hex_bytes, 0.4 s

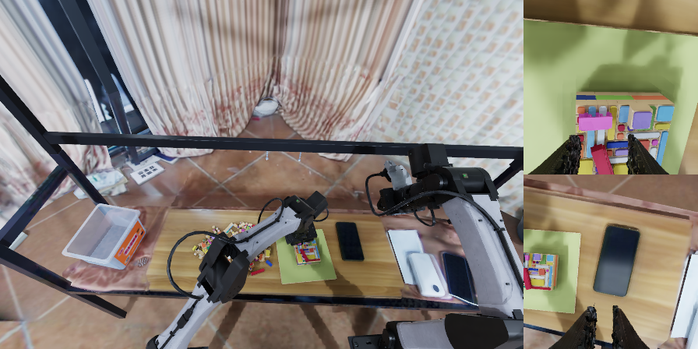R 350 550 377, -11 91 41, 99 5 16, 13. L 144 771 383, 17 98 14, 97 -19 15, 31. Camera 843, 1 74 67, 100 -1 0

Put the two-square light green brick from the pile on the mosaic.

87967F98585E761797DCE92A65070080184781DAE1
